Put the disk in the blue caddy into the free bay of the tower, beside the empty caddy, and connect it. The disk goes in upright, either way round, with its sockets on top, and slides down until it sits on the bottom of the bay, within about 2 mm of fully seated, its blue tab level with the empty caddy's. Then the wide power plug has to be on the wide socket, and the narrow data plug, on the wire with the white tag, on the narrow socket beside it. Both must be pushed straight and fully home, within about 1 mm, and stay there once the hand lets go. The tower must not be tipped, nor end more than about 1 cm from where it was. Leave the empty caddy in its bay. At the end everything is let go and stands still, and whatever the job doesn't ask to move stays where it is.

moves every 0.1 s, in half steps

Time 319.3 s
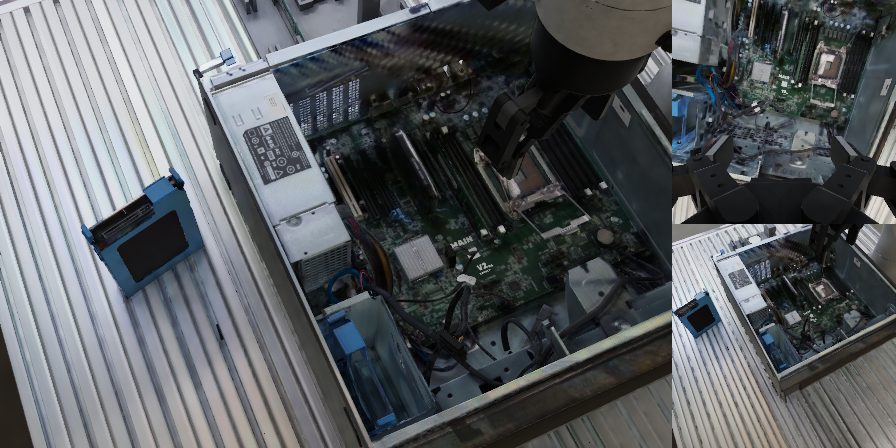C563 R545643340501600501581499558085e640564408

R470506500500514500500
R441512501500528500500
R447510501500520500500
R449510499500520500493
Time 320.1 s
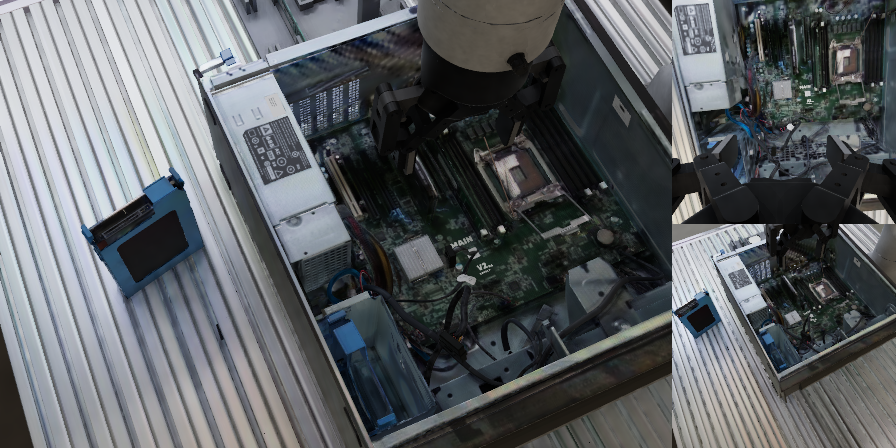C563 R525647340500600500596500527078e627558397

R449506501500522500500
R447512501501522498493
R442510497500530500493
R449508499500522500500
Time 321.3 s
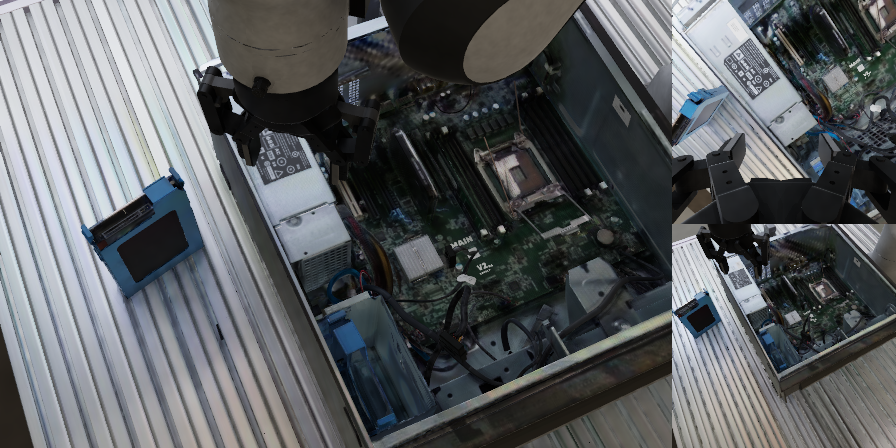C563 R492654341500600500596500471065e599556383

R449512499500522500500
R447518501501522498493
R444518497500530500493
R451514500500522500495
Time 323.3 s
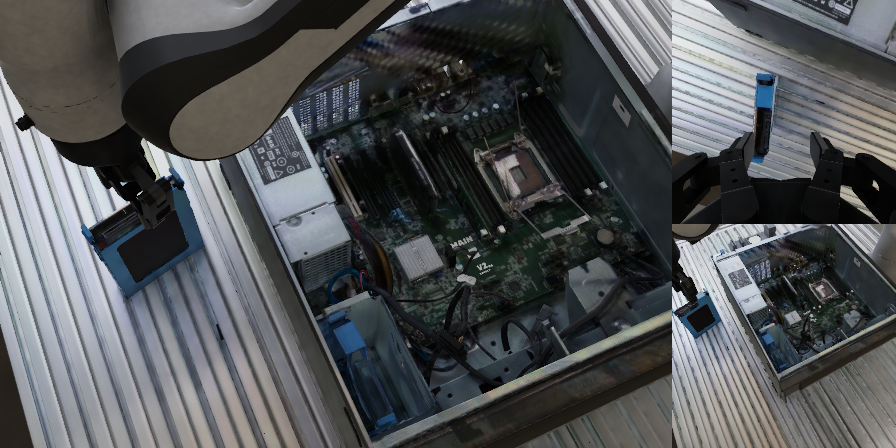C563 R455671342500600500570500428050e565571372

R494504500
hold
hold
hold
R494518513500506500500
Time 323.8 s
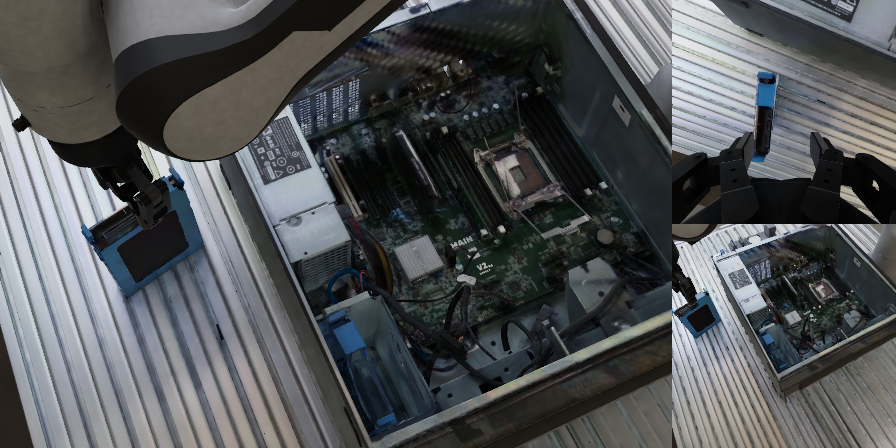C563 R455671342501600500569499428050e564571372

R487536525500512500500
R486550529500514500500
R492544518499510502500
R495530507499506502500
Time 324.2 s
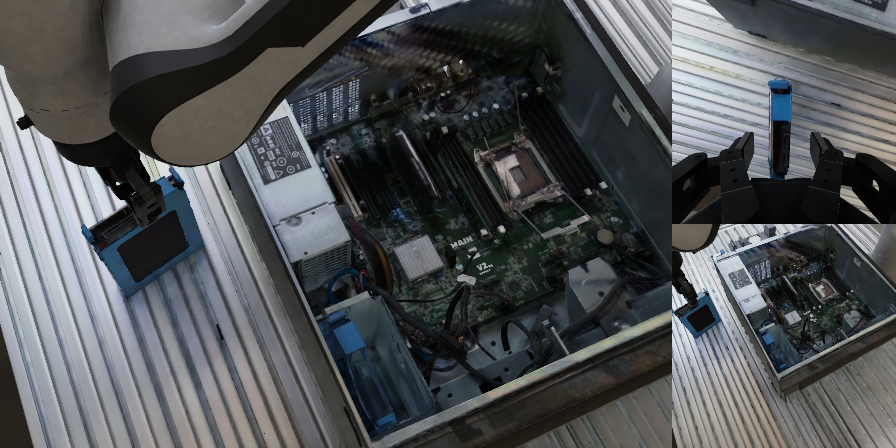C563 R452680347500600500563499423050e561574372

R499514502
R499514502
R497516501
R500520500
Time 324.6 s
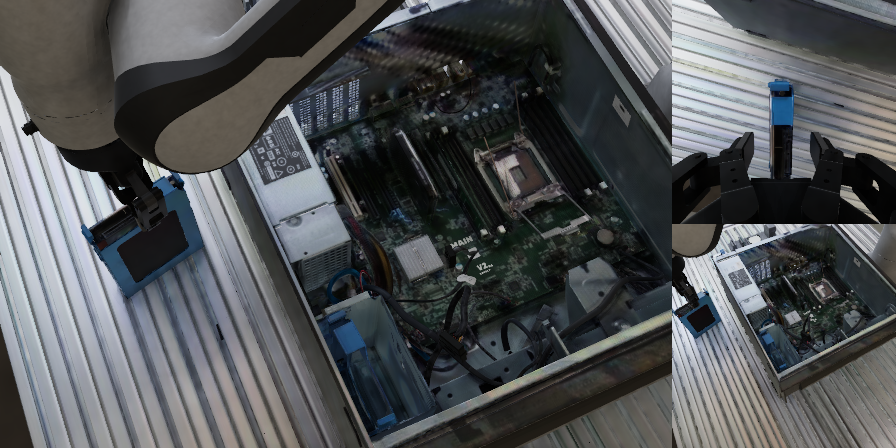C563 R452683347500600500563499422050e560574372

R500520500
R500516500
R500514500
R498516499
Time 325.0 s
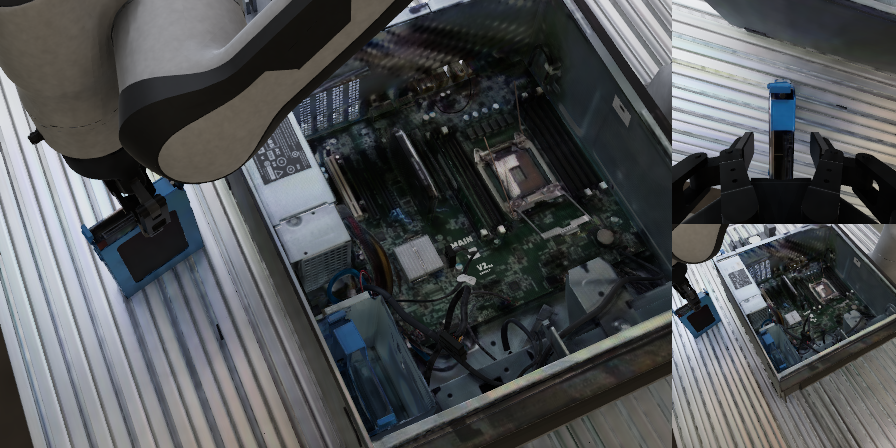C563 R452686347500600500563499422050e559575372

R500510500
R500504500
hold
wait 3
R502498501
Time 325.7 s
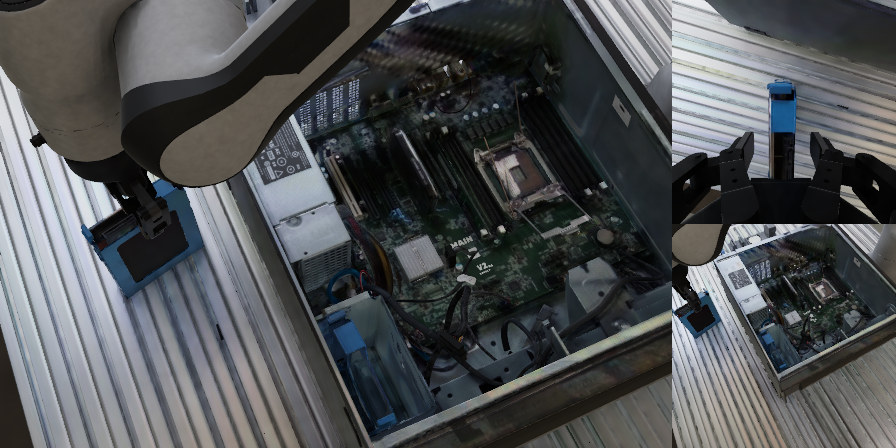C563 R452687347500600500563500422050e559576372

R502498501500500500460
R502498501500500500460
R500500500500500500460
R500500500500500500463
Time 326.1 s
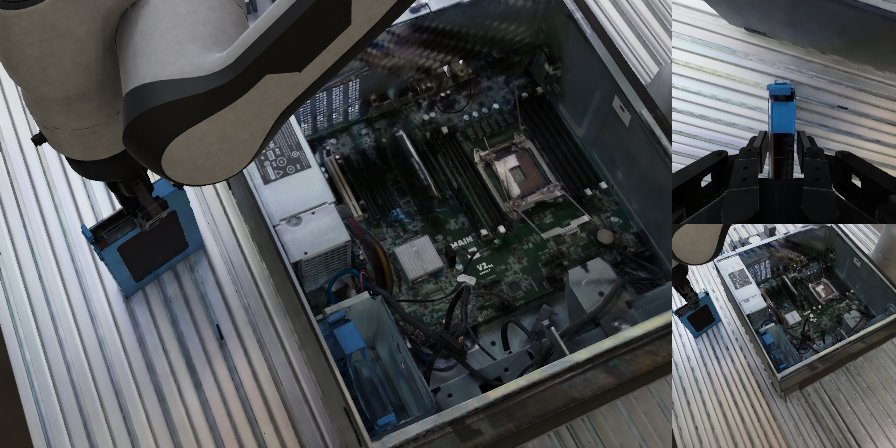C563 R452687348500600499563499422025e559575372

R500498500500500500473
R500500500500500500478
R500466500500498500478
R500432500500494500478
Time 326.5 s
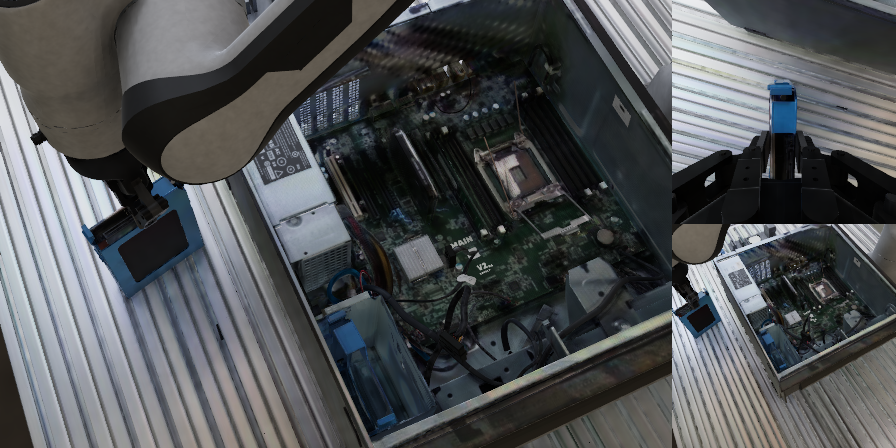C563 R453684347500600499564499423022e560574372

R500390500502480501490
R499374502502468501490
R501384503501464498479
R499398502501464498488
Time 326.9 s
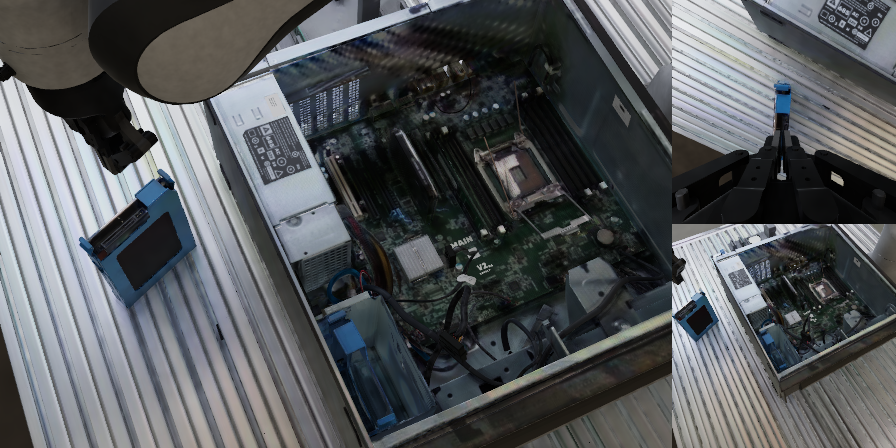C563 R453660347500600499580500440002e567569374

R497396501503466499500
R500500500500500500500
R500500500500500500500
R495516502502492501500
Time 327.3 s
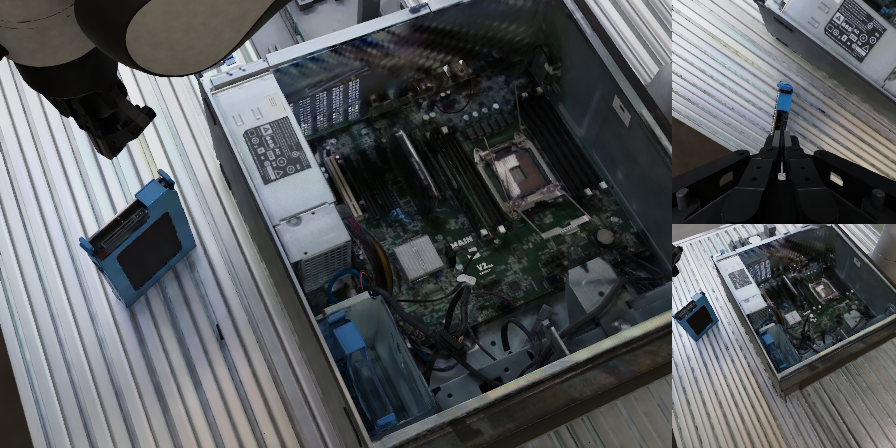C563 R452655347500600499585500447001e568569375

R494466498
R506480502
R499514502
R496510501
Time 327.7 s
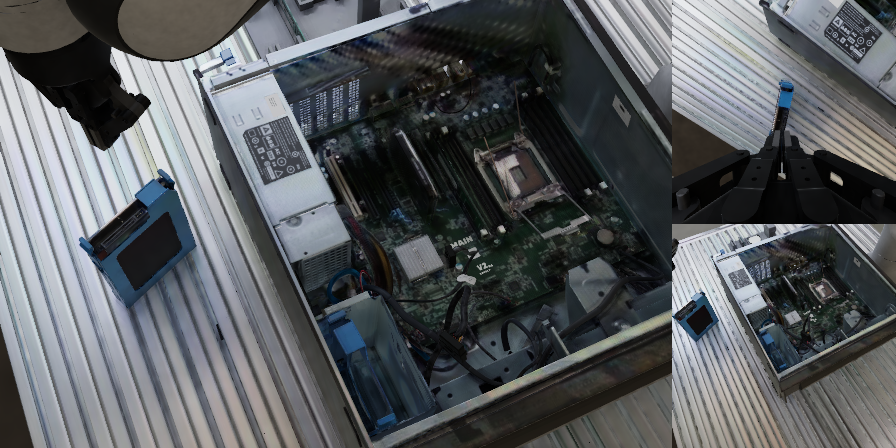C563 R452652347500600500585500448001e568568375

hold
hold
hold
hold
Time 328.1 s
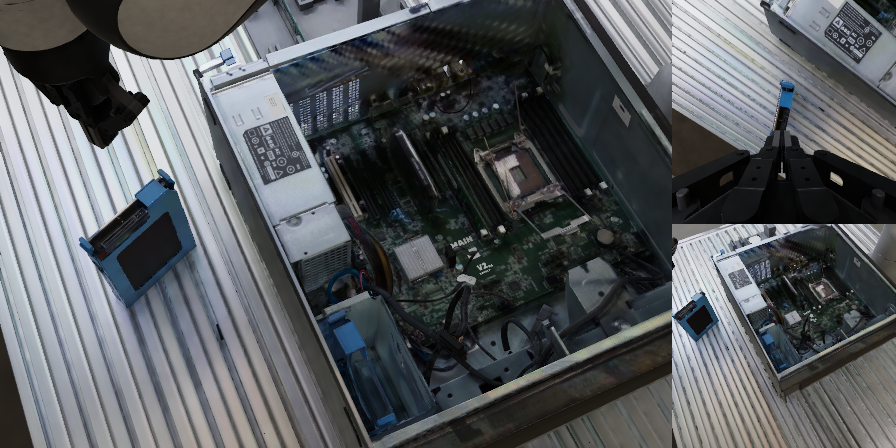C563 R452651347500600500585500448001e568568375

hold
hold
hold
R499526497500508500540
R499554496500514500540
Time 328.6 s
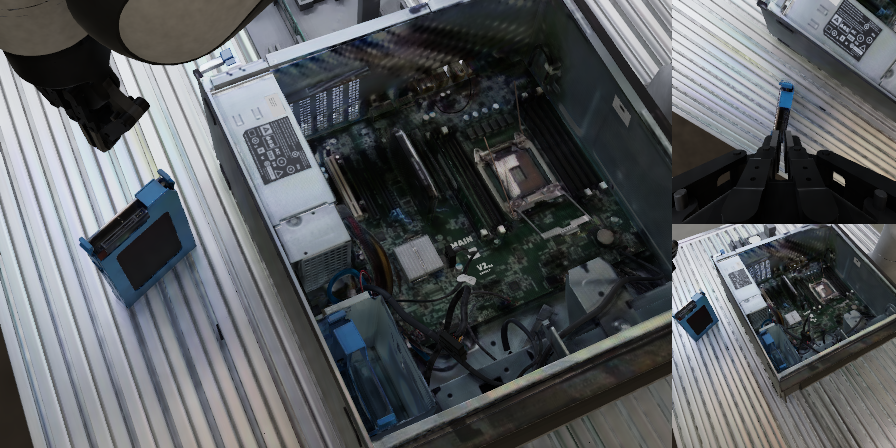C563 R452654347500600500583500444009e567569375

R498572495500516500540
R498566495500516500532
R498556495498518499523
R499558496498518499514
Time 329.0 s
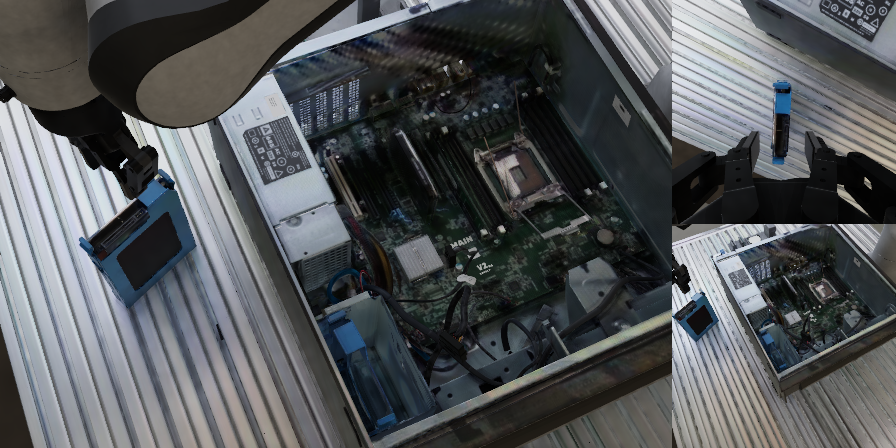C563 R452668346501600500575500434043e564571373

R499538497500510500505
R499532497
R499528497
R499540502
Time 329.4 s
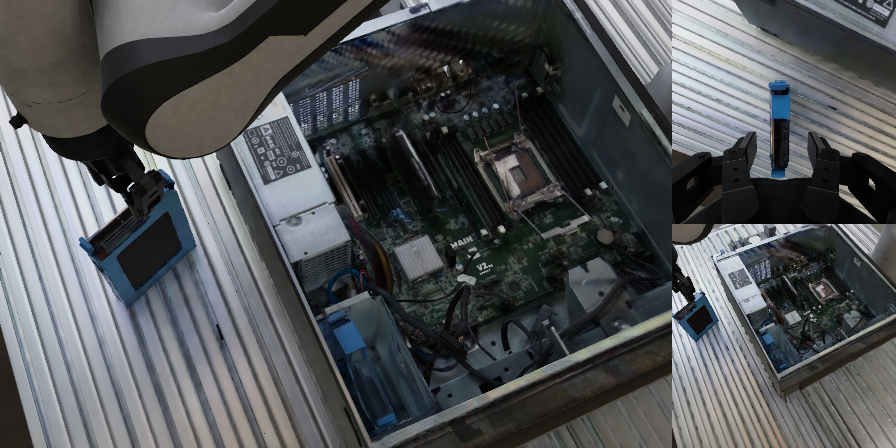C563 R452676346501600501574500432046e562573372

R497528501
R500514500
R501510498
R502520501
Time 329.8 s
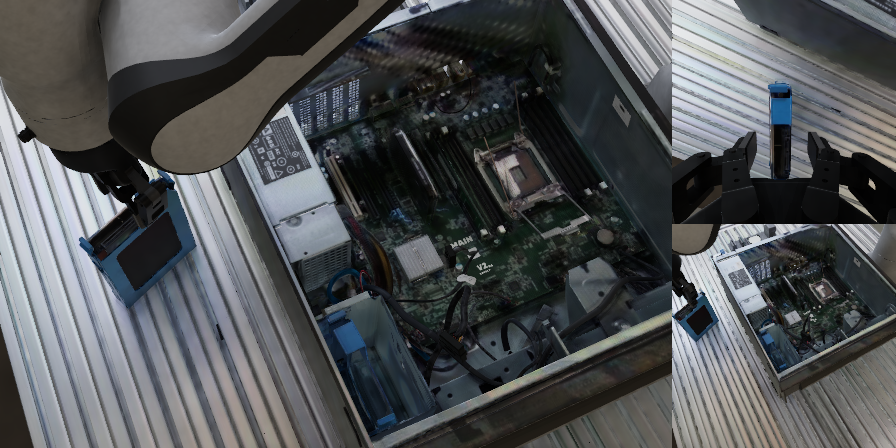C563 R452680346500600501574500432046e561574372

R500520500
R500514500
R500510500
R500514500
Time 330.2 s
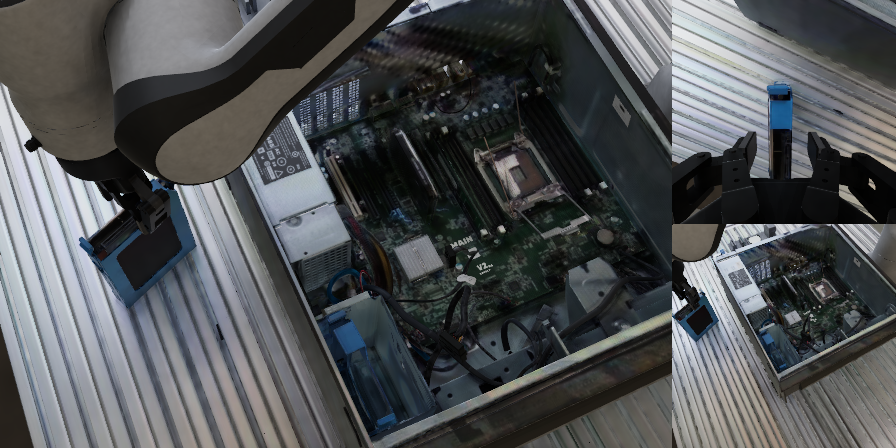C563 R452683346500600501573500432046e560575371

R500514500
R500506500
hold
hold
hold
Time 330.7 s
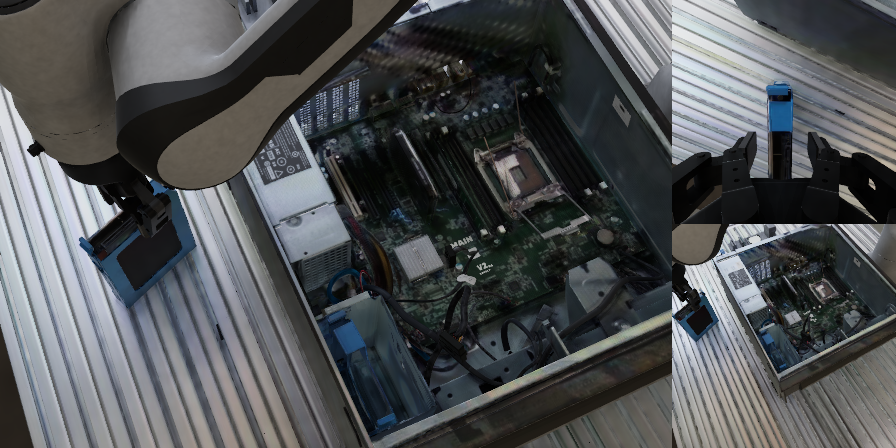C563 R452685346500600500573500432046e559576371

hold
hold
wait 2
R498508499498498499500
R494514498
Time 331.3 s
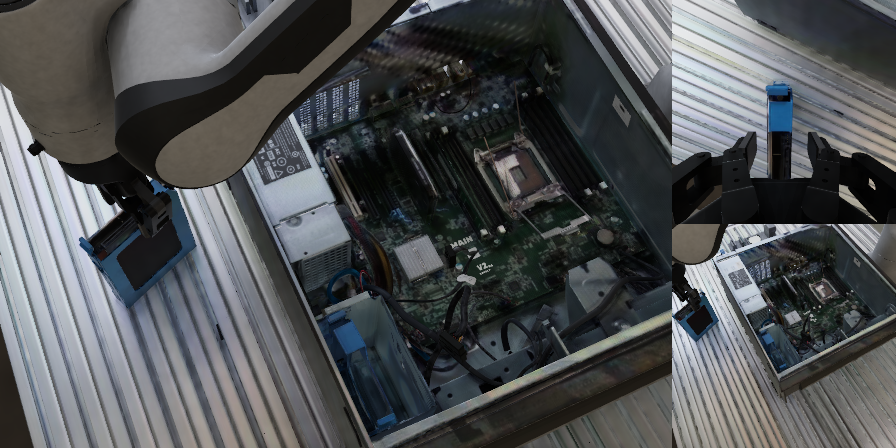C563 R452685346501600500574499433046e559576371

R494516500
R494510500
R498502499500500500460
R498500499500500500460
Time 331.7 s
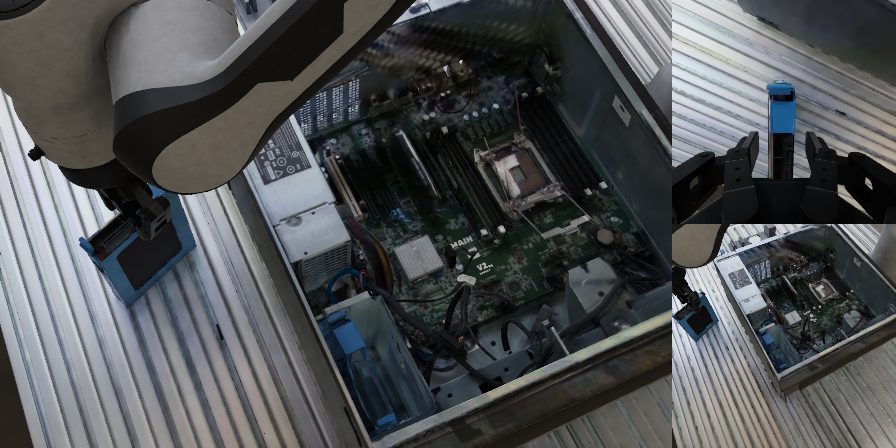C563 R451687346501600500574499433037e558577371

R500500500500500500460
R500500500500500500467
R500500500500500500477
R500500500500500500478
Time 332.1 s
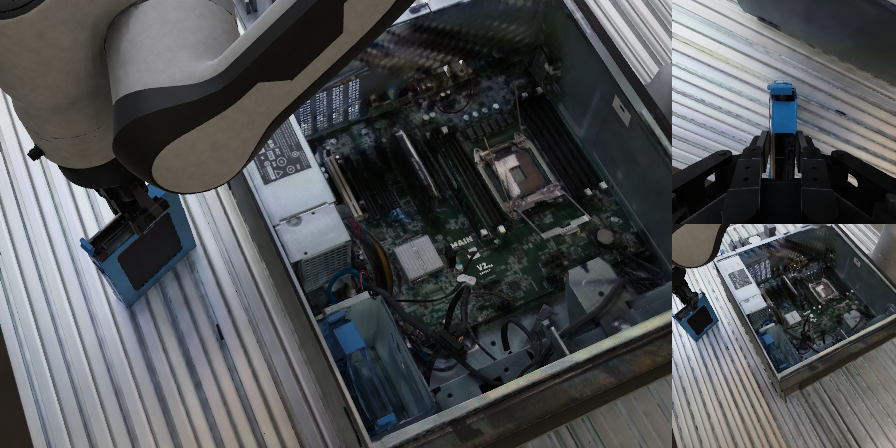C563 R451687346501600500574499433022e558576371

R500500500500500500478
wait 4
R500466500500496500490
R500432500500494500490
R497390501500482500490
R499376502500472500490
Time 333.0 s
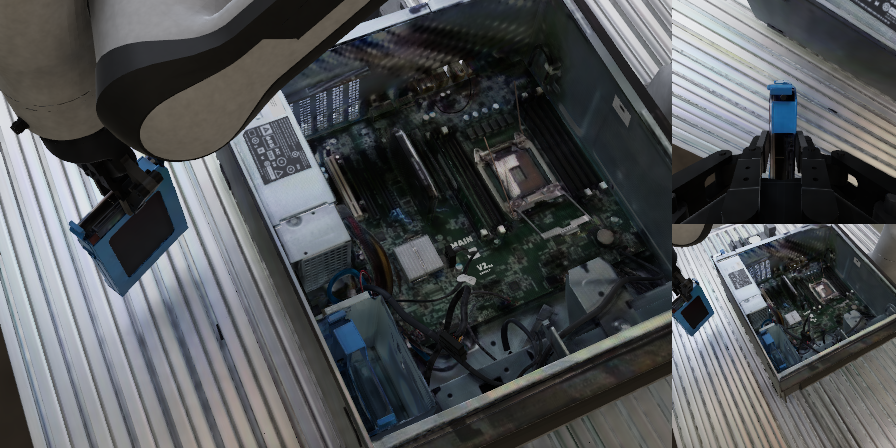C563 R451672346501600500580499441022e562573372

R499382502500470500490
R497388501500470500490
R498386499500468500490
R500382500500468500490
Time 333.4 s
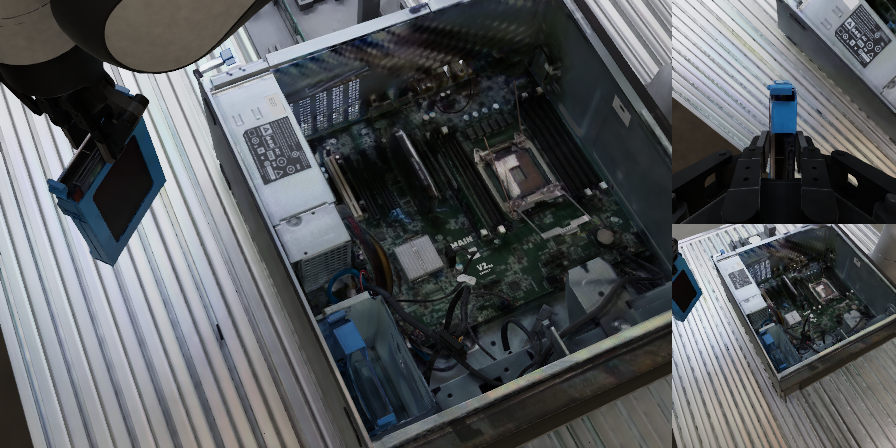C563 R451650346501600500592499461022e567569374

R529400485500470500490
R555420468500470500490
R572460457500472500490
R564486461499478502490
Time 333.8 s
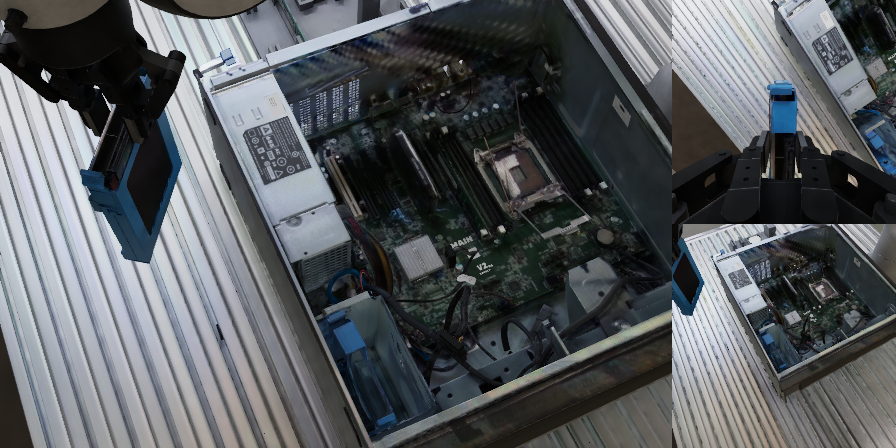C563 R462636339502600500598498481022e575564376

R557502469499480502490
R534500482499488502490
R539490478499488502490
R546490471499482502490
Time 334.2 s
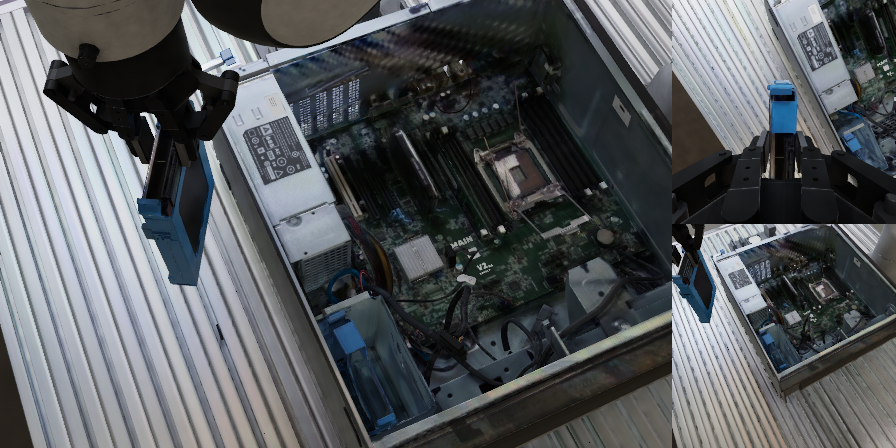C563 R471637334502600500600498493022e582561376

R564494463499480502490
R541494474499488502490
R536494481499488502490
R541496478499482502490
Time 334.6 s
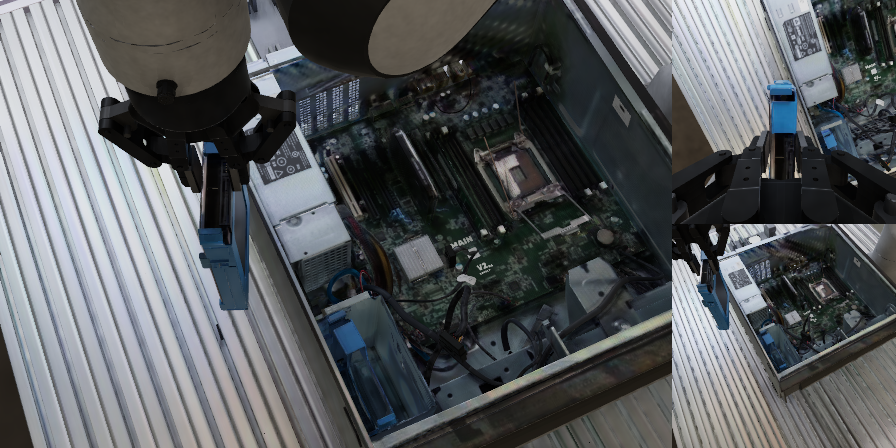C563 R481637328502600501600498505022e589559377

R564494461499480502490
R543490473497488501490
R534492480497488501490
R539496478498484499490
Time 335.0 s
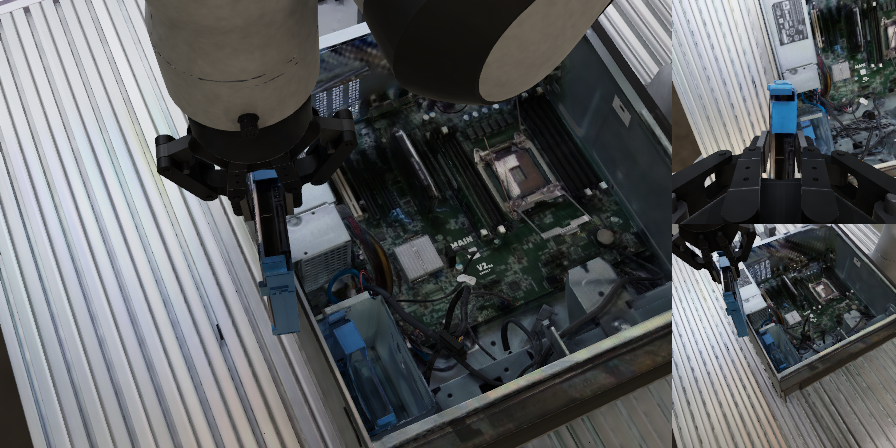C563 R491637322502600501599498517022e595557379

R565496459500480500490
R545490469497488501490
R537492479497488501490
R539496480497484501490
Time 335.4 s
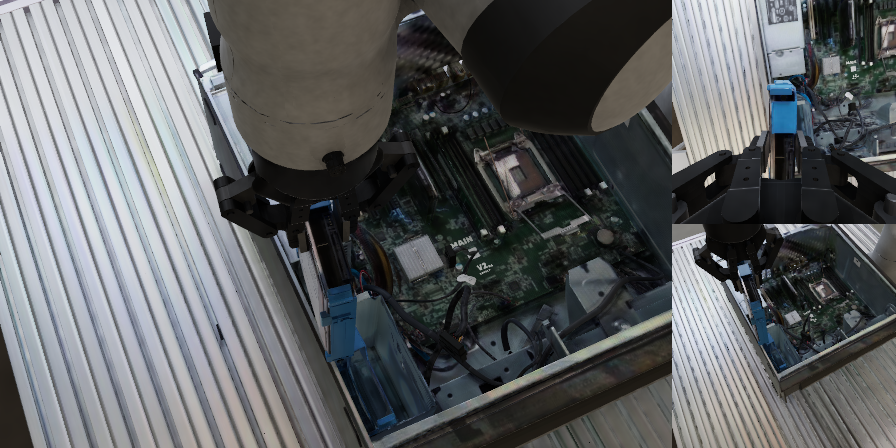C563 R501637316502600501596498528022e600556380

R557496465497482501490
R545492469497488501490
R524502487497492501490
R513512492
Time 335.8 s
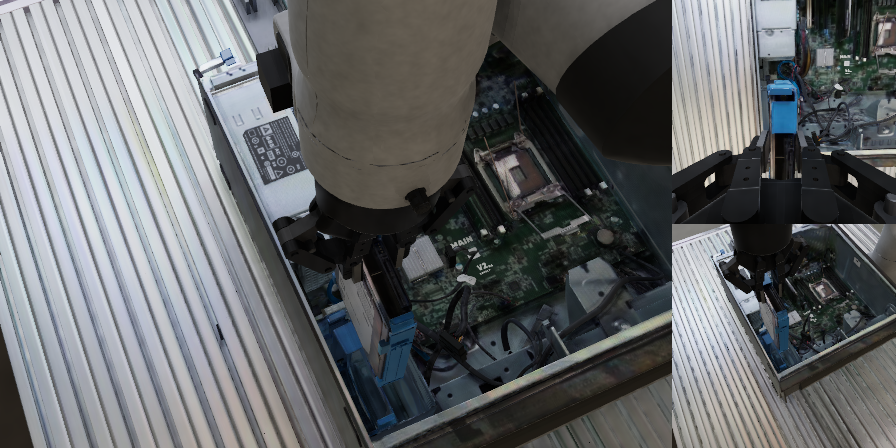C563 R509638311501600501593499536022e605556381

R520516486497496501490
R518508485
R511502491498498499490
R508500494
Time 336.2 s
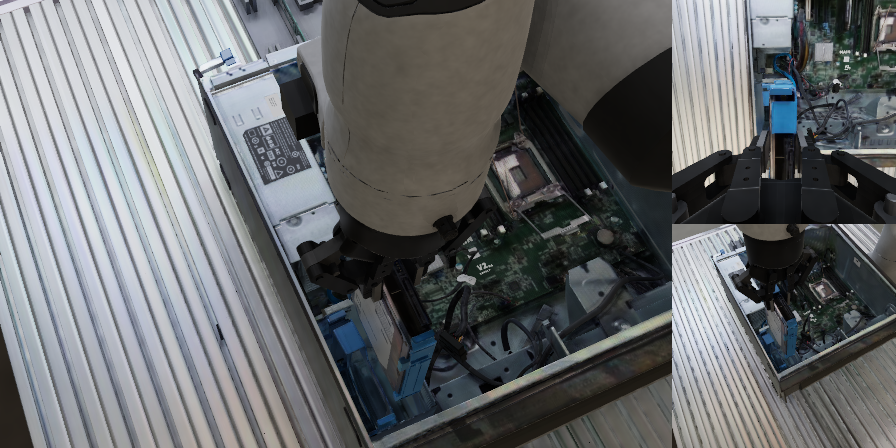C563 R512641310501600501592498538022e606556381

R509502493498496499490
R510502491
R510504491
R506500494
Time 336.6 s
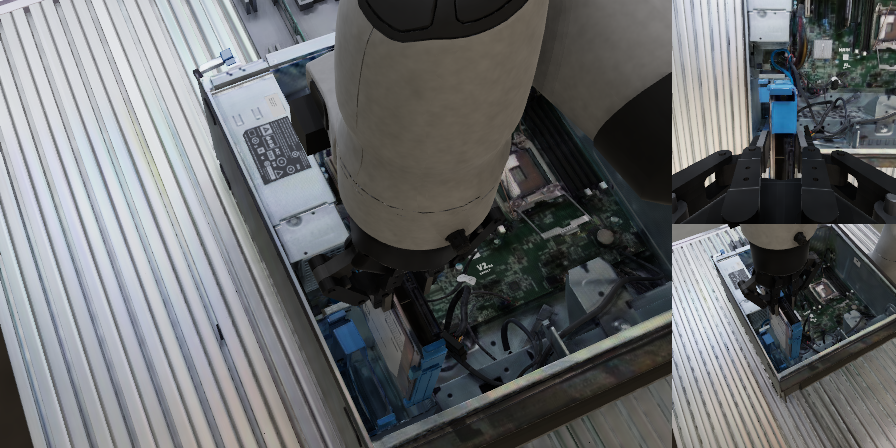C563 R514643308502600501592498540022e606556381

R504496495
R501492498
R499492497
R499492497
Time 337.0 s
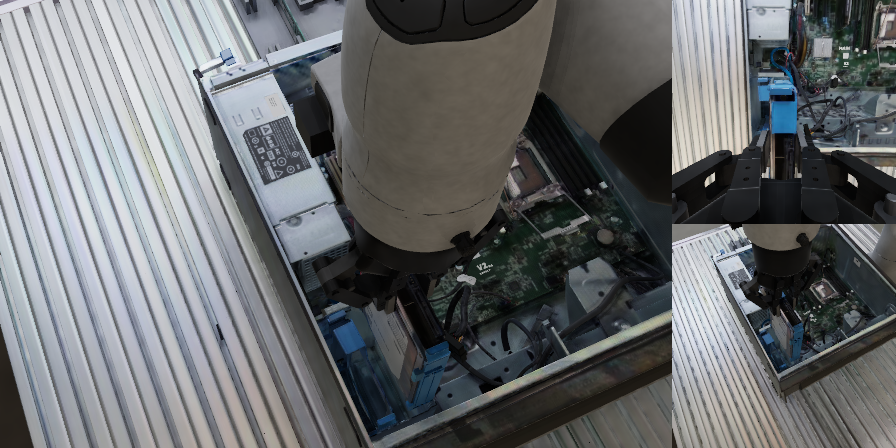C563 R515643308501600501592498540022e606556381

R498494499
hold
hold
hold
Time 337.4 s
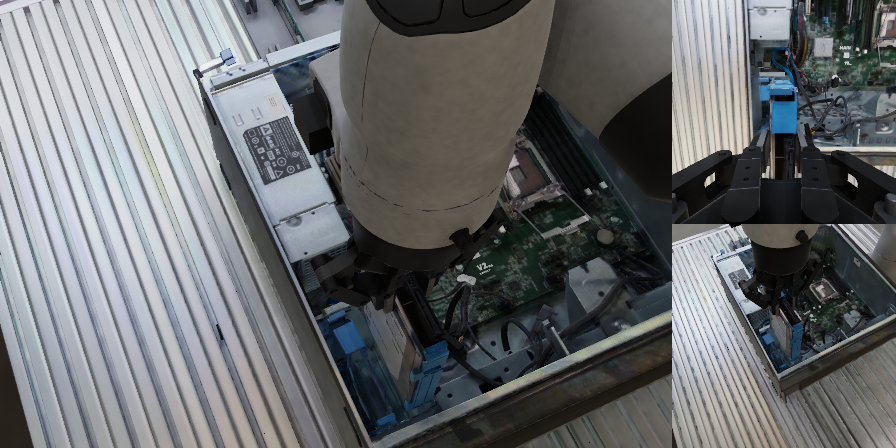C563 R514643308501600500592499540022e606556381

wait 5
R501506498499498502490
R499512497
R499512497
R498514499
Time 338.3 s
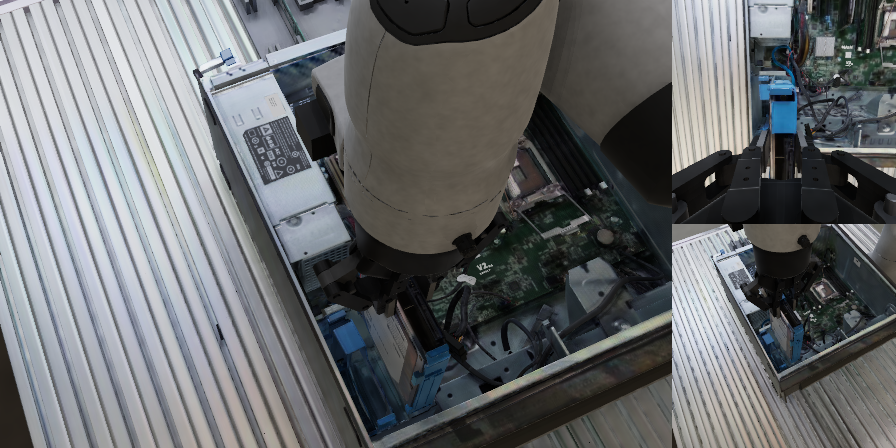C563 R515644308501600500591499541022e606556381

R498514499
R498518499
R498518499
R498510499
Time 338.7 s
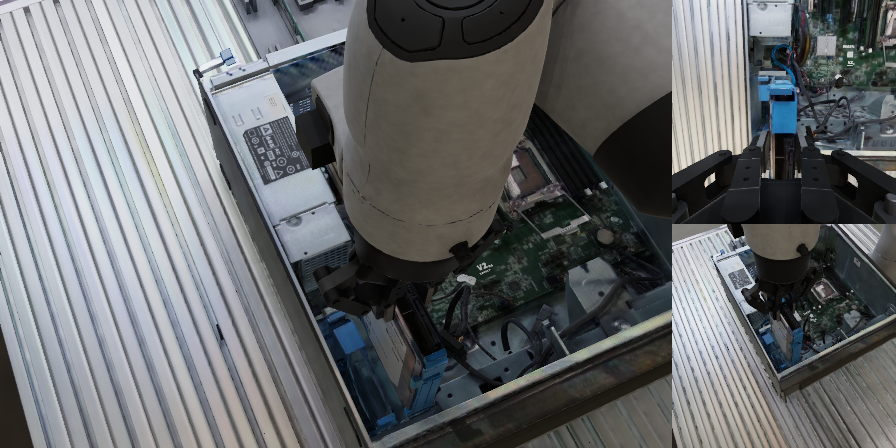C563 R515647308501600500591499540022e606556381

R498510499
R498514499
R498518499
R499520497
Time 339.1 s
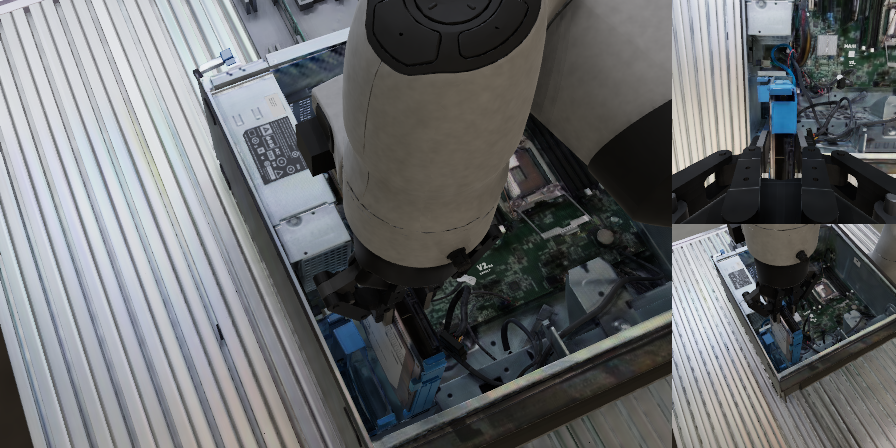C563 R515649308501600500591499540022e605556380

R499510497
R498504499
hold
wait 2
R500522500
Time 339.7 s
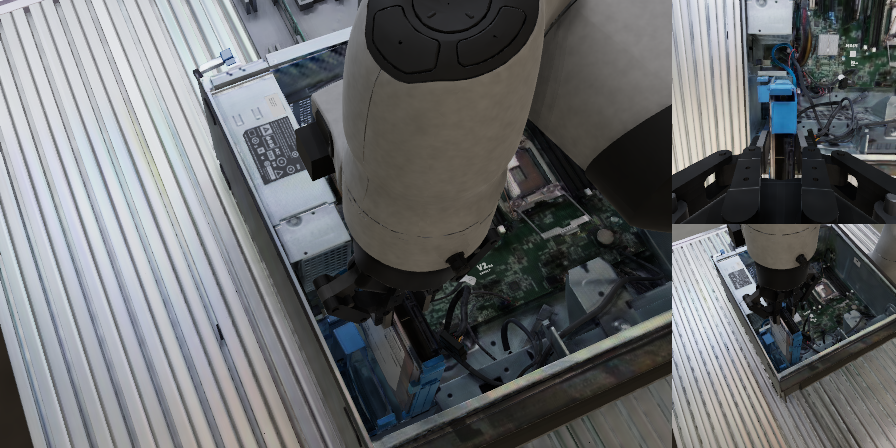C563 R515650308501600500591499540022e605556380

R502542501
R502562501
R500564500
R500560500
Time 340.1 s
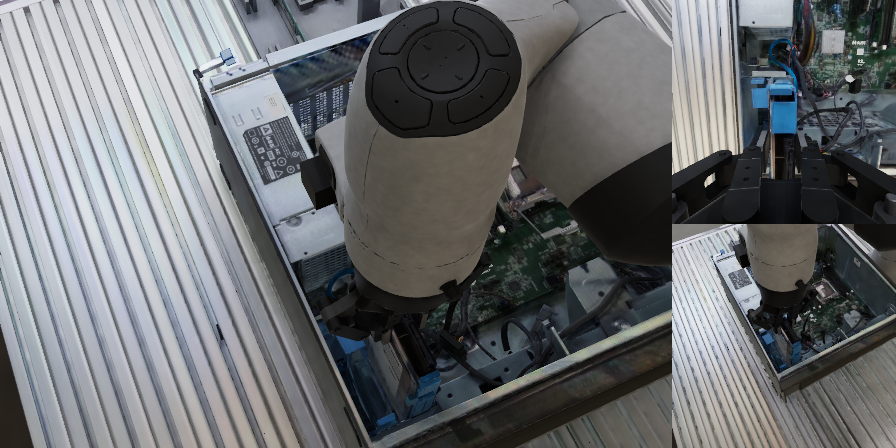C563 R515662308501600500591499540022e602556378

R500560500
R500536500
R501532498
R500528500
